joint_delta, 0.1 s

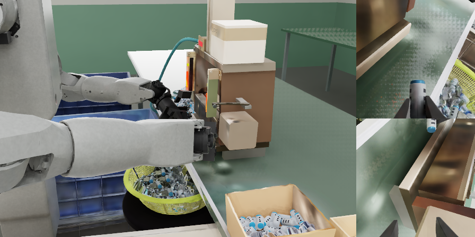R joints -24 -65 45 100 39 38 7, 554 -212 107, 34 84 -43, 14 41 90, 32. L joints 14 31 -37 -104 35 35 23, 537 -29 66, 37 -82 -44, -83 -50 23, 13. Camera 297 -1098 527, 18 92 -35, 98 -19 0

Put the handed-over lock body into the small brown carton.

R501545509501538507477501 L534464472536494483526487
